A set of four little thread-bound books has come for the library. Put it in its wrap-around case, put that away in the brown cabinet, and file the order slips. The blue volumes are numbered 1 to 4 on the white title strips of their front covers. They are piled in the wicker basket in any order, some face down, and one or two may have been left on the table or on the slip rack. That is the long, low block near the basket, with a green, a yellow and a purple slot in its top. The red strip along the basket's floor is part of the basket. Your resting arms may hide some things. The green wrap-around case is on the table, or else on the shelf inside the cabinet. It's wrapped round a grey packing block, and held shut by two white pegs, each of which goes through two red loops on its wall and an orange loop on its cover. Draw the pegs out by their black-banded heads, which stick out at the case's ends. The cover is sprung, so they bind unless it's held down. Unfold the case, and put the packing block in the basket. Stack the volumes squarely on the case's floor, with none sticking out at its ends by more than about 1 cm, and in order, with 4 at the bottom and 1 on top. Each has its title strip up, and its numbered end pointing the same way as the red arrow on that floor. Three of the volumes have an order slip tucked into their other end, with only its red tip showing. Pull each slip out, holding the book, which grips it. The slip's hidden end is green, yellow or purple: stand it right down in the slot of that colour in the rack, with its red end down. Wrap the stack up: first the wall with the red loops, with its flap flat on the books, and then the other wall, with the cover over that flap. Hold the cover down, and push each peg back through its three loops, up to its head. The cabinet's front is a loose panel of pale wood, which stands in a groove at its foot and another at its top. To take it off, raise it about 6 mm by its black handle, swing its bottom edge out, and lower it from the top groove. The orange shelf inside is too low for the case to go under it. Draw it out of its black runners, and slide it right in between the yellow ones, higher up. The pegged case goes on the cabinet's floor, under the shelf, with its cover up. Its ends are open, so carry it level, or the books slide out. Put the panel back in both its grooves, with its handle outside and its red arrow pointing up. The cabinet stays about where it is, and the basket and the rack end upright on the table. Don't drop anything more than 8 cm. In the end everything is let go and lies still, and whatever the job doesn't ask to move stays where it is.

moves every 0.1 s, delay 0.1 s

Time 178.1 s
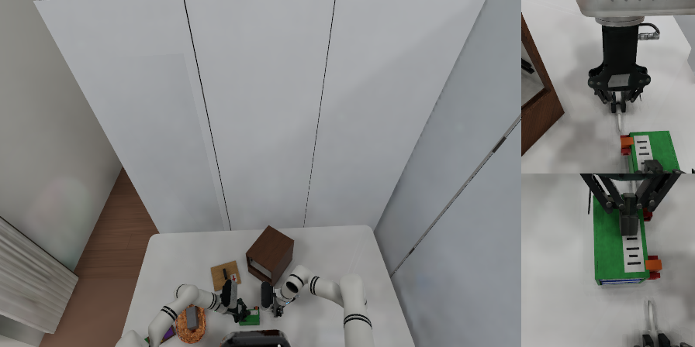C547 R507819343476597499497500600009e565711320 L480806337562578501502500400000e405731289

R500500500500500501492 L498503499
L497503499
L497503499
L498503499
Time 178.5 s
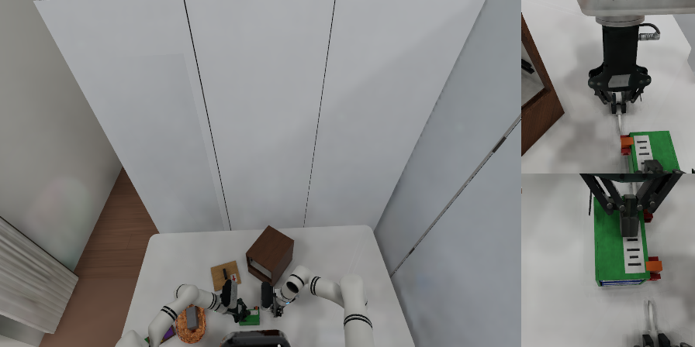C547 R507819343475597499497500600009e566711320 L480806337562578501502500400000e405731289

L498503499
L498503499
L497503499
L497503499
L498503499
L498503499
L497503499
L497503499
L498503499
R500498500 L498503499
R500496500 L497503499
R500495500 L497503499
R500494501 L498503499
R501484500 L498503499
